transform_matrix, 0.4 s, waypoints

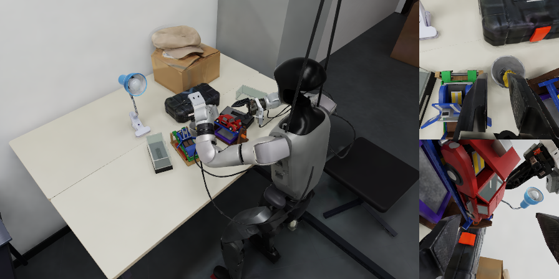R 324 -71 111, 46 87 -15, 0 18 98, 82. L 410 81 125, 72 -21 -66, -28 -96 0, 21. Camera -321 718 961, 50 -50 -71, -70 -71 0
right matrix: -0.887 -0.004 0.461 0.324 0.453 0.176 0.874 -0.071 -0.085 0.984 -0.154 0.111; gripper: 0.082
left matrix: 0.636 -0.278 0.720 0.410 -0.183 -0.961 -0.209 0.081 0.750 0.001 -0.662 0.125; gripper: 0.021

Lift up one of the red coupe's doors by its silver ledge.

right matrix: -0.888 -0.011 0.459 0.325 0.450 0.176 0.875 -0.057 -0.090 0.984 -0.151 0.111
left matrix: 0.638 -0.276 0.719 0.410 -0.178 -0.961 -0.212 0.082 0.749 0.007 -0.662 0.125
